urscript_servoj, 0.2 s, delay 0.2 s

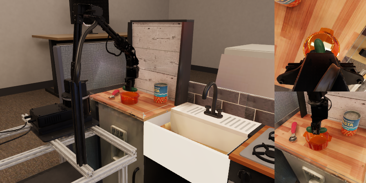R joints 7 9 31 0 51 69, 277 39 68, -2 0 -100, -89 -46 2, 20. Camera -329 -728 346, 62 73 -29, 76 -65 0
servoj([0.1227, 0.1521, 0.5343, 0.0071, 0.8970, 1.2083])
rq_move(162)

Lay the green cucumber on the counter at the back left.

servoj([0.1234, 0.1372, 0.5398, 0.0059, 0.8859, 1.2091])
rq_move(192)
